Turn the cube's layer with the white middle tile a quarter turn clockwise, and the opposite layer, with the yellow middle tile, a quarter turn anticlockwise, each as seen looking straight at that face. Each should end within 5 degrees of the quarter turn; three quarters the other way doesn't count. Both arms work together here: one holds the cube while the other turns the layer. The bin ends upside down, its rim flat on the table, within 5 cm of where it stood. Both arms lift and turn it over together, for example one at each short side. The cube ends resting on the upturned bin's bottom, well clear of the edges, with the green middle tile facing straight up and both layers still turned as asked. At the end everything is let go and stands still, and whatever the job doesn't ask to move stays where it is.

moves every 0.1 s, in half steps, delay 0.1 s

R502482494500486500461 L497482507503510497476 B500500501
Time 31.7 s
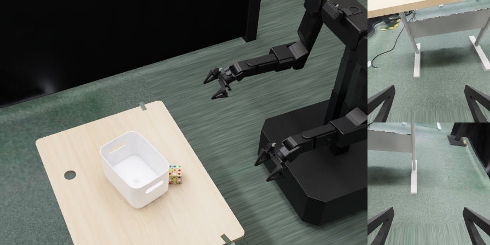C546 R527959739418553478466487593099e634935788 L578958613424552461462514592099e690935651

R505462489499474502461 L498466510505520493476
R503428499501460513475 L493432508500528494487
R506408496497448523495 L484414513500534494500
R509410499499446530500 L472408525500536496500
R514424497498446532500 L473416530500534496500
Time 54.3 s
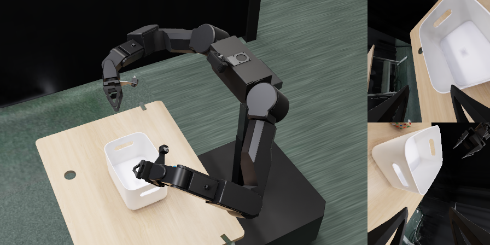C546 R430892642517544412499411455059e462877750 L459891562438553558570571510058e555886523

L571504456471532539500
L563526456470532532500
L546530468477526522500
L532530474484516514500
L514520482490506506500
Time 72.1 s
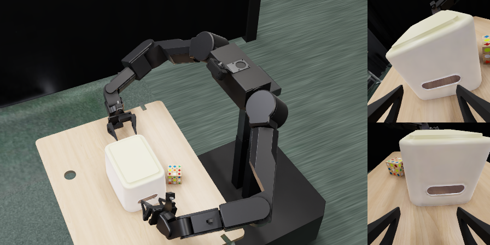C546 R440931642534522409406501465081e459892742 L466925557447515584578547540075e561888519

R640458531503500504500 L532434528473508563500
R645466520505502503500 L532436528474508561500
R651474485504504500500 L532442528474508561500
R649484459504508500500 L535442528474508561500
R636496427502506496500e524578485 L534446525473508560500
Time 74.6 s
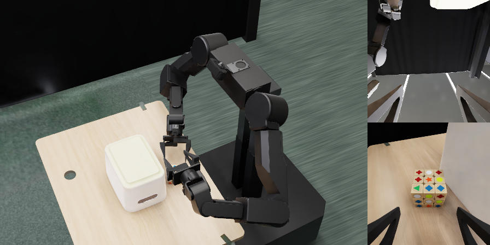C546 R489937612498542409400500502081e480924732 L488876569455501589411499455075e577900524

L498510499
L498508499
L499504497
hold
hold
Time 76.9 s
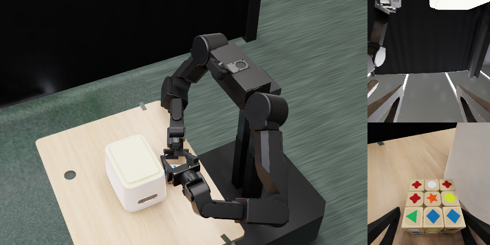C546 R489944599498543410400502503081e481931719 L488877569454500589411499454075e577901524

R491498495498498504461
R492502498501498503475
R489502499501500503486
R491500500502500501486
R496502500502500501486
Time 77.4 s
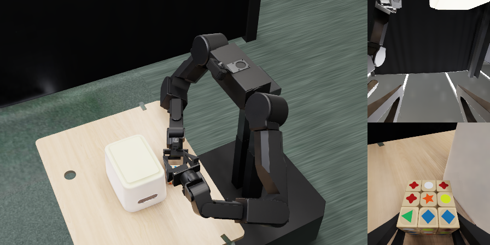C546 R489943599498542409400501502056e480931719 L488877569454500589411499454075e577901524

R496500500
hold
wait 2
R509466509
R520434517
R525390522494490499490
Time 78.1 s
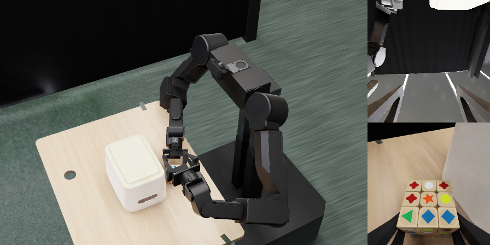C546 R489942600498546411400500503056e478929719 L488877569454500589411499454075e577901524

R524356524488480501490
R489344521487480507490
R476348519488478505490
R462362516491478509490 L491502518
R450370514491478509490e430432495 L482502534
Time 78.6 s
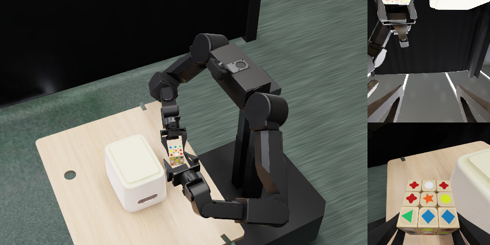C546 R489914604515545412401505486056e466920717 L487878569454500589411500454075e577902525

R440378511494478508490e435428495 L474500566
R425390505494482506490 L469494588
R407408501498482504490 L468490599500506504500
R403418499501480503490 L468488599500506504500
R420442496501486503490 L479486582499508506500
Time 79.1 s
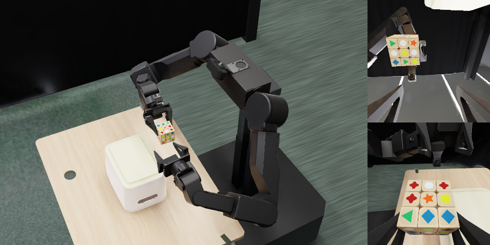C546 R478886606538542417409501459056e450902715 L478879582451500587413502451075e568910530

R441460496500490500490 L485486567499508506500
R472486501 L494486537497504505500
R481496497 L504488522497504505500
R496500500 L505490512495504504500
L503492511496504503500
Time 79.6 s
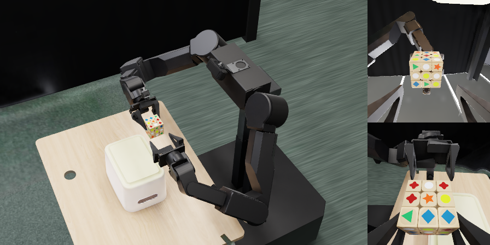C546 R469879606544542421412500452056e445893713 L475879592452499588412502452075e562914534

L503490511
L503492508
L503492506
L502498505
L503500504
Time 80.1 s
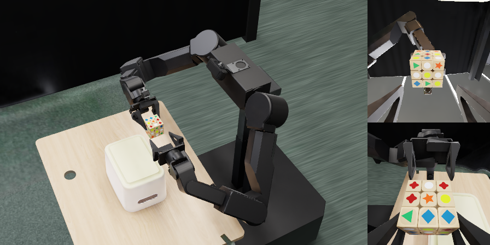C546 R469879606544542421412500452056e445893713 L475877593453499588412500453075e561914534

hold
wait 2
L494502515499498502500
L489504530
L487502543
L486504544
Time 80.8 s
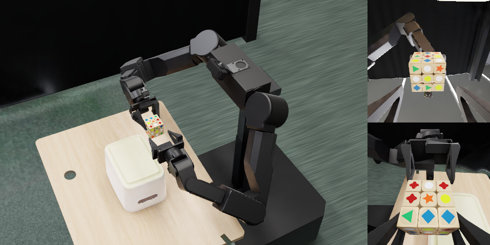C546 R469879606544542421412500452056e445893713 L473878596452501588412499452075e559915535

L488502532
L491500520
L494500511
L497500505
L498502504500498500467
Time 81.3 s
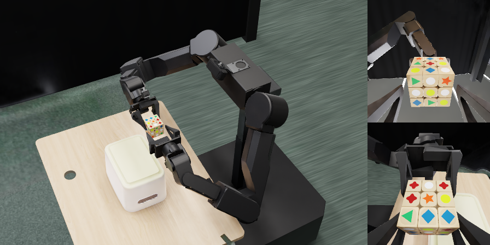C546 R469879606544542421412500452056e445893713 L471878601453500588412499453075e555917538

L498502504502498501467
L501502503502500501479
L501502503502500501487
L501502503503500499487
L499500502502500501487
L501500503509500487490
L501502503517500473490
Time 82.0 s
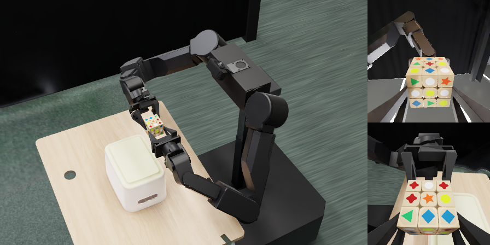C546 R469878606543542421412500452056e445893713 L471878601452500588412501452055e555917538

R500504500 L502504501523500456490
R503506499 L504506500528500442490
R505506498 L506506501529500441490
R505506498 L506508501529500441490
R505506498 L507508499529500441490
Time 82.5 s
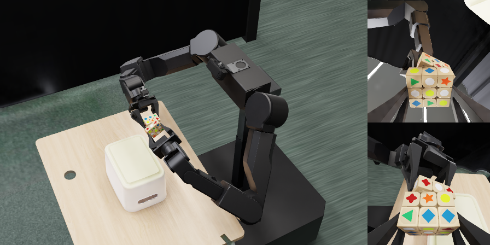C546 R468878606543542420412500453056e445893713 L470877602452499588425553460055e557915536

R505506498 L507508499529502441490
R504504500 L506506501529502441490
L506504501528500442490
L506500501525500443490
L505498498525502443490
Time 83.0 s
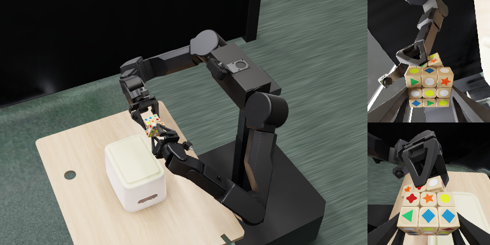C546 R469879606543543421412500452056e445893713 L471878602452498588469594485055e559914534

R501496498 L505498498521502457490
L503498499514500469490
L504498500507502483490
L503496499
hold
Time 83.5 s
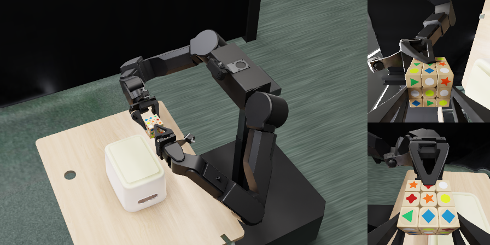C546 R469879606544543421412501452056e445893713 L471879602452499588500600501055e558912533

hold
L503498499497500501519
L502498501499500502519
L503498499500500500515
hold
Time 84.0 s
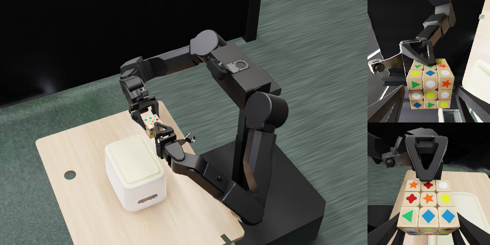C546 R469879606543543421412501453056e445893713 L471878602452499588499600500072e557912533

hold
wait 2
L499502511500496500500
L501502523500490500500
L506500535500490500500
L510500541502494501500
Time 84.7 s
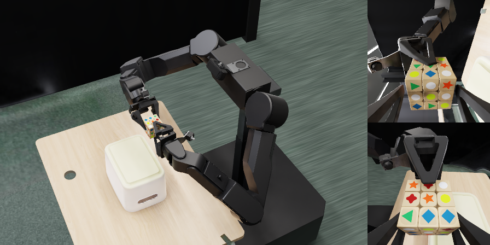C546 R469879606543542420412501452056e445893713 L470878603447501584499600499073e557913533

L510506528
L509512516
L503514506502500496469
L503514504502500496469
R502506501 L504508505503500499481
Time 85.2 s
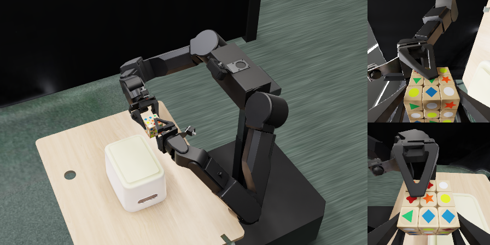C546 R468878606543542420412500453056e445893713 L471877607444500583499600499059e555914535

R502506501 L503506504503500499486
R500504500 L504506505501502498486
L503504504500500500486
R500504500500500500518 L503504504
R500504500500500500518 L503504504
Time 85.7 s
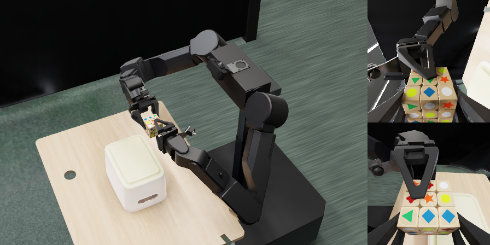C546 R469878606543542420412500453058e445893713 L471878607444500583499600500056e556915536

R499502502500502500515
hold
hold
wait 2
R491502520500500500505
R482502538498500499505
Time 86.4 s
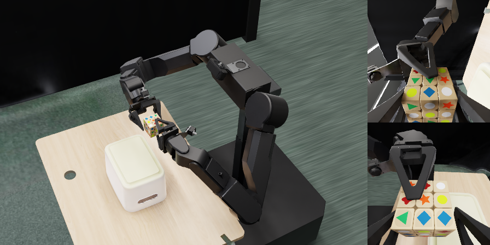C546 R469878606543542420412500452074e446894714 L472878608444499583499600500056e556915536

R467504553489502499500 L498502499503500495490
R463508557481502497500 L498502499505500491490
R469512533474504515500 L496494498517500473490
R468512510464506538500 L497490496527500453490
R484500501459498539500 L485478485527494453490
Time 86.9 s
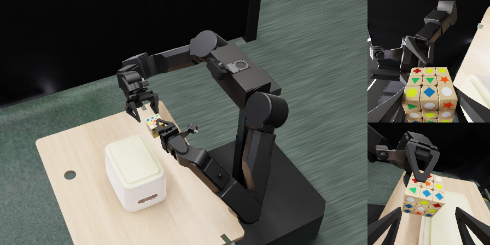C546 R465878616540532414415479452077e451897723 L474880610448503585519598508056e555916537

R492498494457496538500 L481474481527494453490
R492498494457494538500 L479476480530494452490
R493496496459494539500 L477484479529494450490
R488494496459492539500 L475494478525494448490
R493490496456490540500 L478502482523496444490
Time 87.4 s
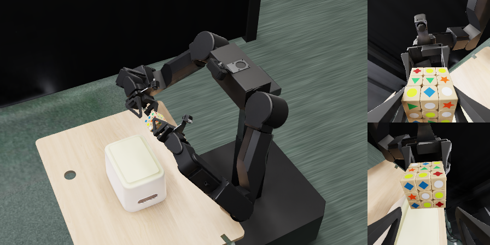C546 R464880616536518408441429463077e459914716 L473875610449503586561572533056e549916539

R496484495455488538500 L483508480524496442490
R511474501453486543500e499486567 L484506483523496444490e503466472
R523498517466484564500e472448630 L485508485522498446490e501474480
R521538520485484562500 L484502487525498448490
R512518502481486540500 L487502486518498458490
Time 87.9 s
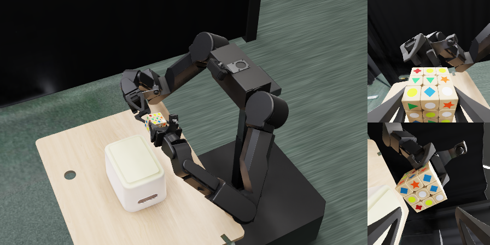C546 R461876615542500409483402492077e464920713 L471874608452506588587521546056e550909532

R513516498489490526500 L490504488511498470490
R499516502495498513500 L492500489504498484490
R496514503 L494500490
R495514502 L495496488
R495512502 L495498488
